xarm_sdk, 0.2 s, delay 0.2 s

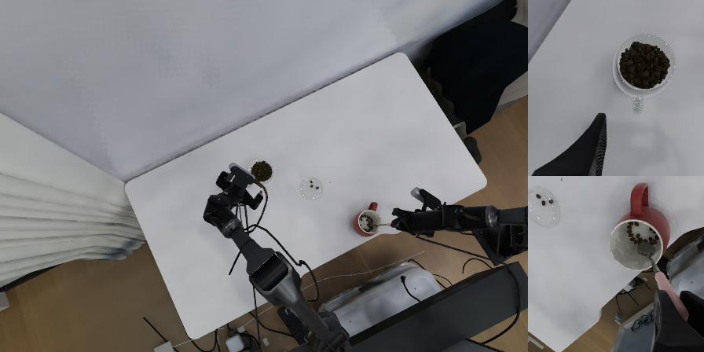R 173 -45 201, 19 32 -93, -77 -53 -34, 11. L 502 314 179, 27 -49 -83, -87 -50 1, 99. Camera 244 365 1425, 20 -9 -98, -46 -89 -1
right.set_servo_cartesian([172.9, -44.7, 201.4, -159.7, 8.5, -52.3])
right.set_gripper_position(97)
left.set_servo_cartesian([502.3, 314.1, 179.4, 179.0, -34.2, -59.4])
left.set_gripper_position(839)

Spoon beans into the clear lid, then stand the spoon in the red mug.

right.set_servo_cartesian([182.1, -31.3, 154.3, -157.8, 8.7, -51.3])
right.set_gripper_position(0)
left.set_servo_cartesian([502.2, 314.1, 179.3, 179.0, -34.2, -59.4])
left.set_gripper_position(850)
